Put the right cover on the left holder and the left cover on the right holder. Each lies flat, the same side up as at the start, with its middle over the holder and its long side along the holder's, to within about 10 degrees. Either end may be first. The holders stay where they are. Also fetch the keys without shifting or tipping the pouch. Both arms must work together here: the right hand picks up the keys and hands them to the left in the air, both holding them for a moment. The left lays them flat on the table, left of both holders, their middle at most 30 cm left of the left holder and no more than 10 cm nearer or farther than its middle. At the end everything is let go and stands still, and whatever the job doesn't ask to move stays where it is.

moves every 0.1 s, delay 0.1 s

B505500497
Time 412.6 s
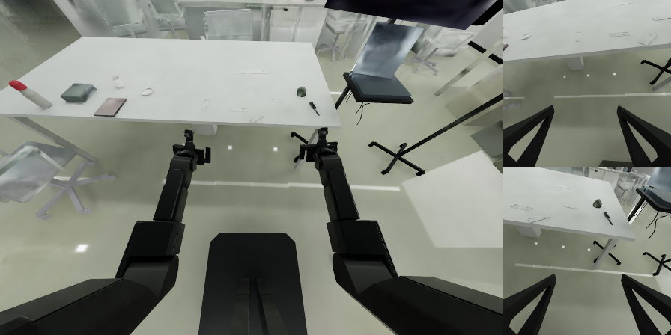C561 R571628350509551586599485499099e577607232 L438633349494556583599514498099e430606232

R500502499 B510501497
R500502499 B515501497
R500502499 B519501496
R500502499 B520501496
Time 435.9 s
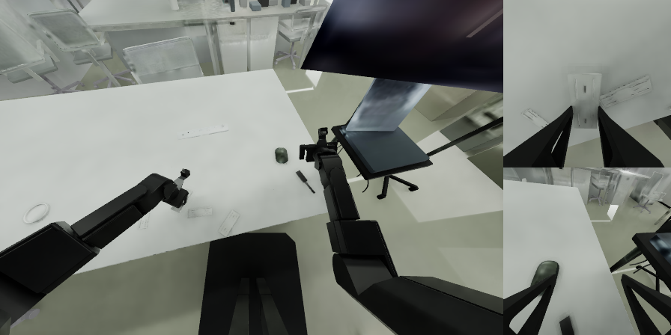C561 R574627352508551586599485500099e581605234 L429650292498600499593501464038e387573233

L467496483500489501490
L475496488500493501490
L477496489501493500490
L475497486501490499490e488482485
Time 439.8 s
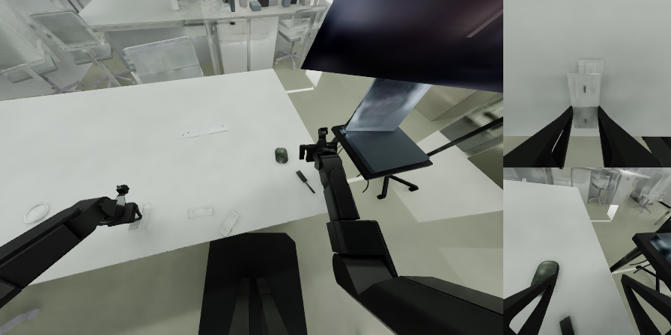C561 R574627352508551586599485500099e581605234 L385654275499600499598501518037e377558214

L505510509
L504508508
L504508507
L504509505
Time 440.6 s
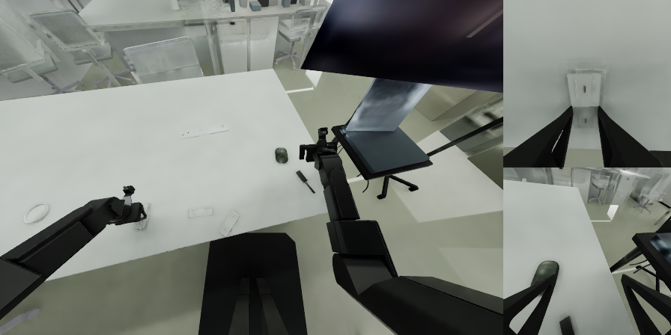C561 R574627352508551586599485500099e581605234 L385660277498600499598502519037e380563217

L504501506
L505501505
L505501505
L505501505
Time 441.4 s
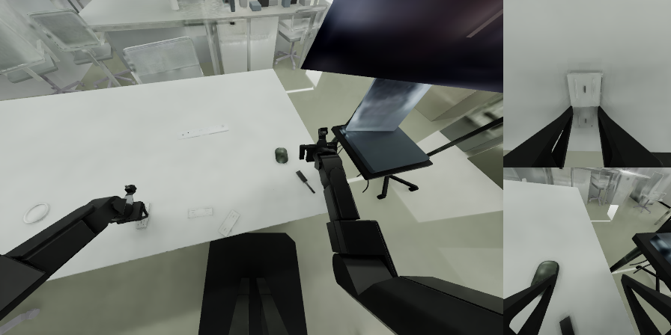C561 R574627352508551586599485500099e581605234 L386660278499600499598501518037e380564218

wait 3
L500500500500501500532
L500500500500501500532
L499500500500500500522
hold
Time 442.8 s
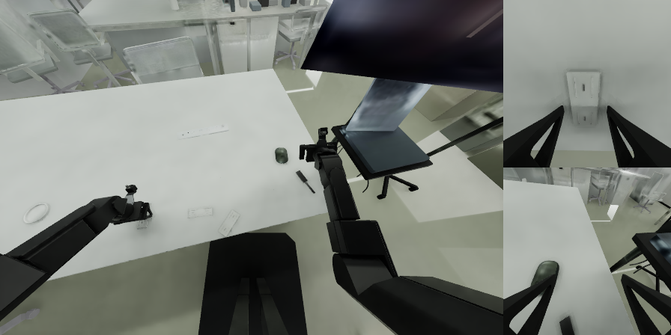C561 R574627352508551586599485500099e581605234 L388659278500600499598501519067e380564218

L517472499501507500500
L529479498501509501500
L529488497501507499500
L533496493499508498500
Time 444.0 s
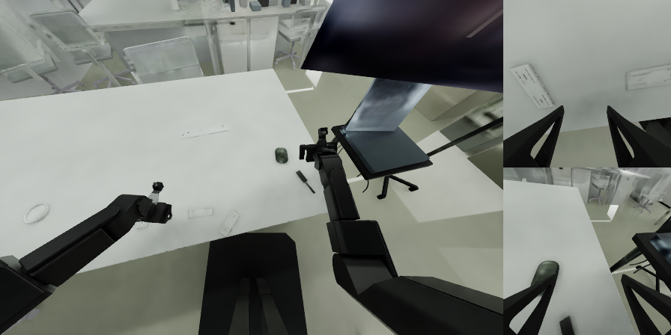C561 R574627352508551586599485500099e581605234 L416650277498600499600502493067e382566218

L533495500501508499500
L547496499501509497500
L534496500501506497500
L531495500501506497500
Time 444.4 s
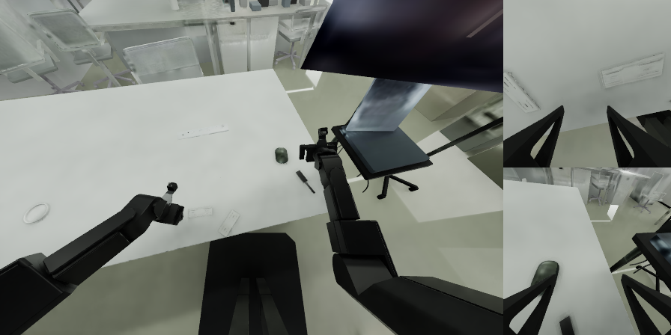C561 R574627352508551586599485500099e581605234 L427649276498600499599502484067e385572219

L533495499500507499500
L546495499501509497500
L533496499501506497500
L529496498500506498500e505506514
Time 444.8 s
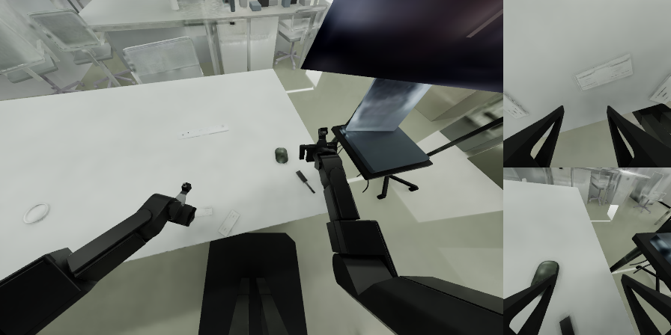C561 R574627352508551586599485500099e581605234 L439649276499600500597501475067e389577223

L532495499501507499500e508508518
L541493500501510498500
L531495497500506497500
L531496497501506497500
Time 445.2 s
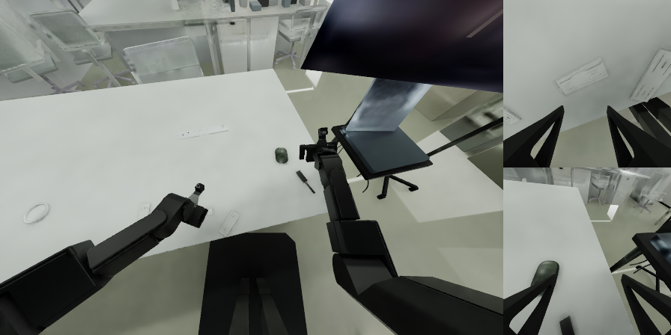C561 R574627352508551586599485500099e581605234 L450649276499600499594501467067e393581228

L533495498501508500500
L544495498500509498500e518514523
L533495498500505496500e510506521
L522495499501505498500
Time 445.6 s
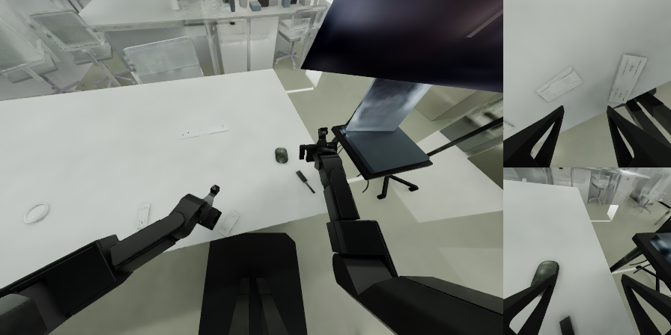C561 R574627352508551586599485500099e581605234 L462648275499600500591501458067e399586233

L521496497500505499500
L524497497500506499500
L523497499501505498500e510504517
L517497498500503499500e506500518
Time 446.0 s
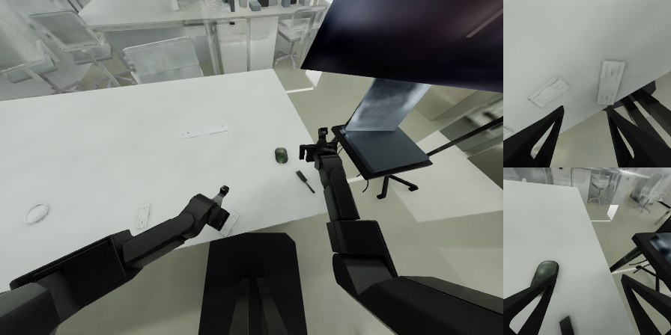C561 R574627352508551586599485500099e581605234 L469648275499600500588501453067e403588238

L510497499500503500500
L510498498
L511499497500502499500
L511499498500503499500e504498515
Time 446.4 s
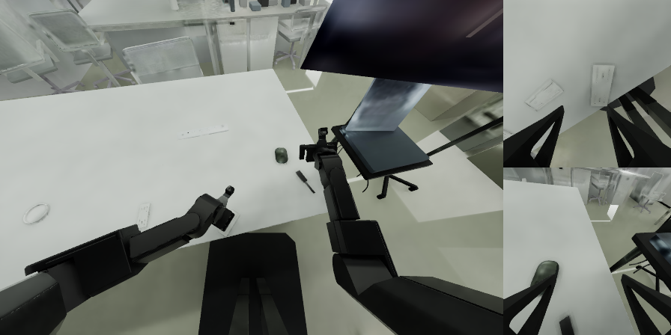C561 R574627352508551586599485500099e581605234 L473647275500600500587501450067e405589243

L509498499e502496518
L506498501500503500500
L503500497
L502500496
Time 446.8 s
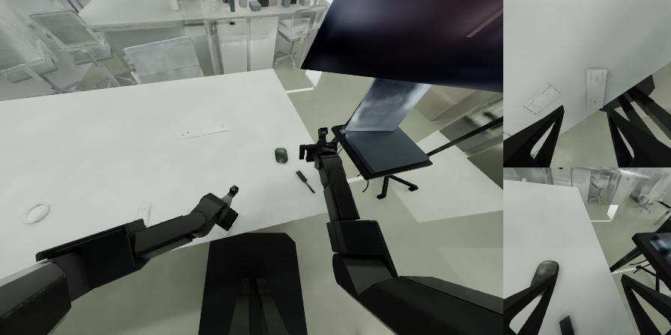C561 R574627352508551586599485500099e581605234 L476647276500600501585501448067e406588248

L501500497
L502500497
L501500497
L502500497
L501500497
L501500498
L501500498
L501500498
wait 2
L504509497
L507518495
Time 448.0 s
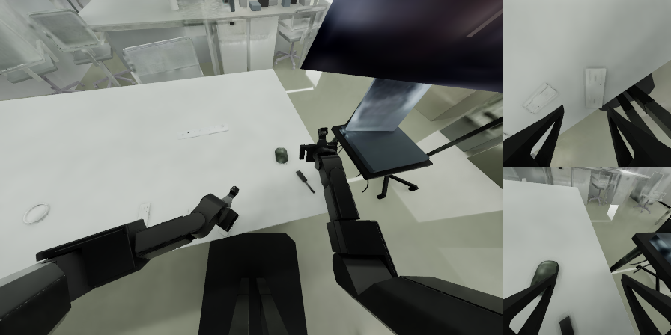C561 R574627352508551586599485500099e581605234 L477647275500600501585500448067e407589248

L507525491498500502500
L503526489497499503500e509505502
L501522492e506503505
L498517496
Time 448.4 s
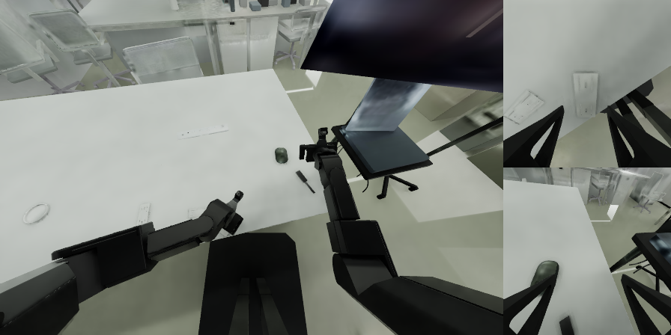C561 R574627352508551586599485500099e581605234 L481655272501600499585499447067e410591247

L499512504
L500510503
L499506501
L498507501e500498507
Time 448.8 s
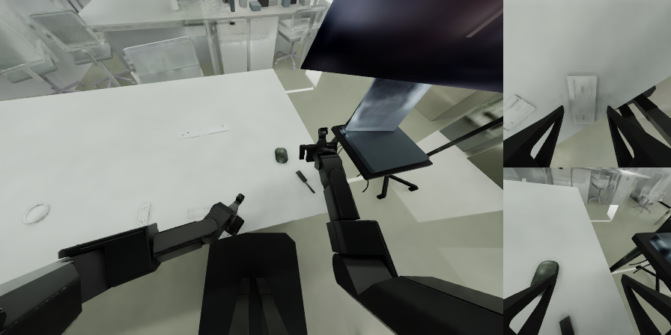C561 R574627352508551586599485500099e581605234 L481659272500600500585500448067e412592248

L498508500e501498508
L496509505
L496508506
L496505505
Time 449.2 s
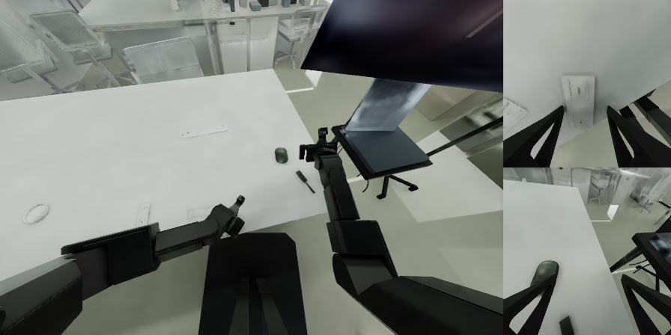C561 R574627352508551586599485500099e581605234 L481661271500600499585499448067e412592249

L497503504
L497503504
L497503504
L497503504
L497503504
L497503504
L497503504
L497502504501500501462
L497500504501500501462
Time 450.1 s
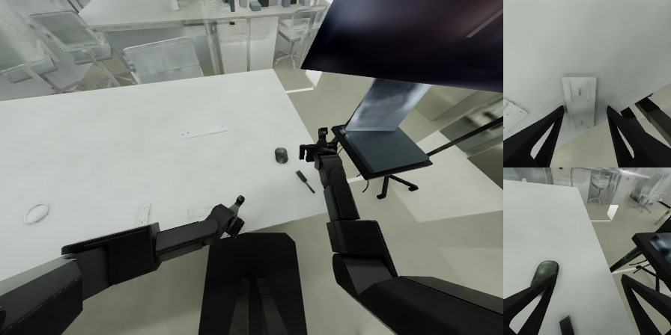C561 R574627352508551586599485500099e581605234 L481662271500600499585500448060e412592249

L497500503500500501476
L497500503500500501492
L497500503501500501492
L497500503501500501492
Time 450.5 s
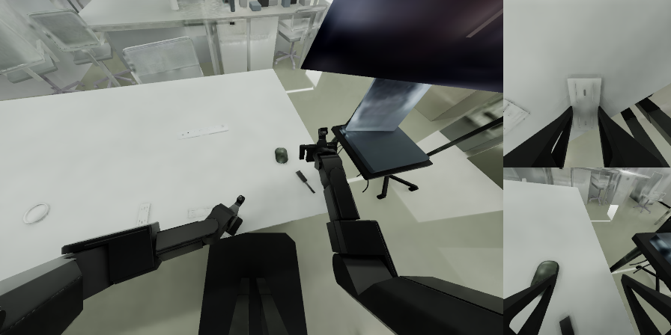C561 R574627352508551586599485500099e581605234 L481662271500600499585500447038e412592249

L497495502
L498490502
L496479503
L497468505502503499490
L484471511503509498490e476476519
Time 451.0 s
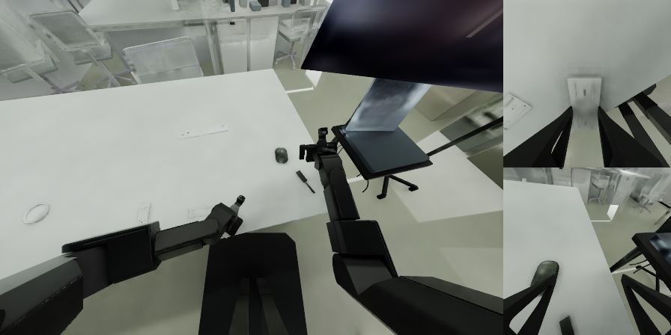C561 R574627352508551586599485500099e581605234 L481658270498600497585500447038e411591251

L472479513502513499490e468468520
L459487515502516502490
L462491513502516500490
L472494509502510501490
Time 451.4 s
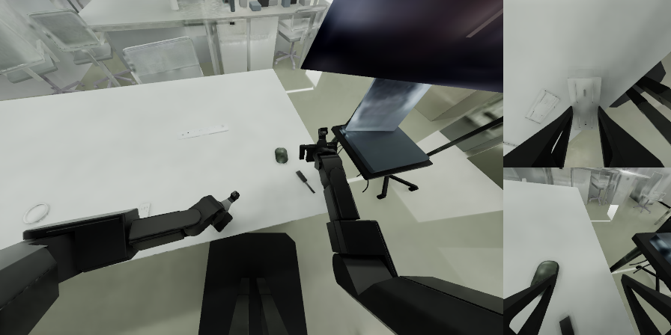C561 R574627352508551586599485500099e581605234 L472651275500600499572499431038e401581257

L471494510501510501490
L471494510500516500490
L468495512502510503490
L463496513502509503490
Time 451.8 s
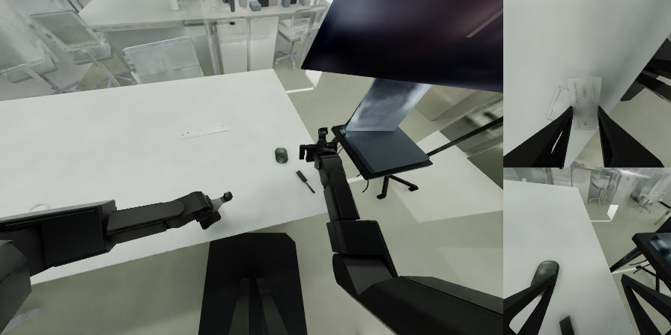C561 R574627352508551586599485500099e581605234 L462650278501600499557499418038e393571258

L465498509501515501490
L466498511501509503490
L462498514501508504490
L468498511501513501490
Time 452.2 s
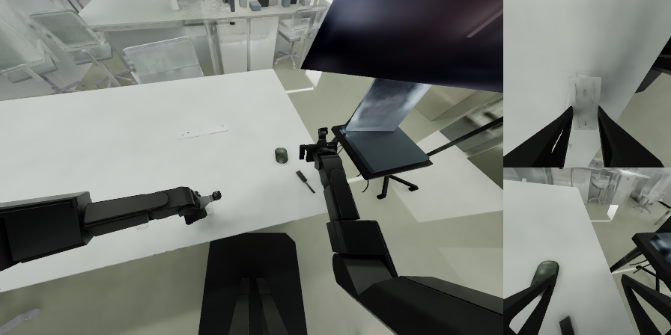C561 R574627352508551586599485500099e581605234 L452649280501600499542499409037e386561259

L466497512502510503490
L466498511502507504490
L475498508501507502490
L478498507501506502490
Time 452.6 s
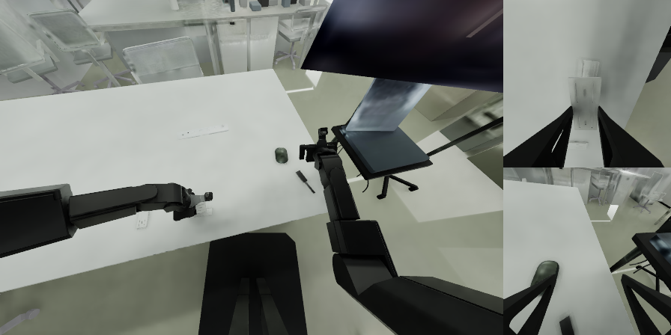C561 R574627352508551586599485500099e581605234 L443648283501600499526499404037e383555260

L478498508501504503490
L481498506501503502490
L485498506502503502490
L485498505501502502490
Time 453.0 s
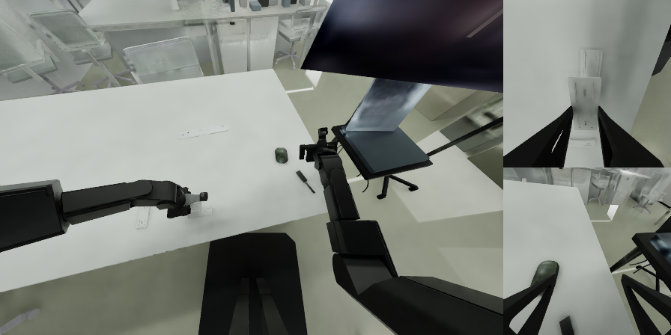C561 R574627352508551586599485500099e581605234 L439648285501600500519500402037e382552260

L486498505501502501490
L484498506501503502490
L483498505501502502490
L487498504
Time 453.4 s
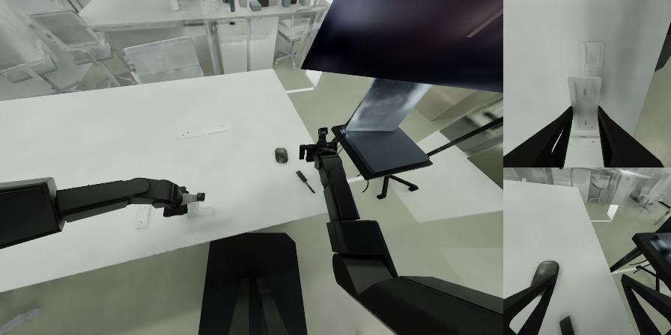C561 R574627352508551586599485500099e581605234 L436648285501600500514500401037e381550260

L490498502
L492498502
L493498502
L493499502
L493498502
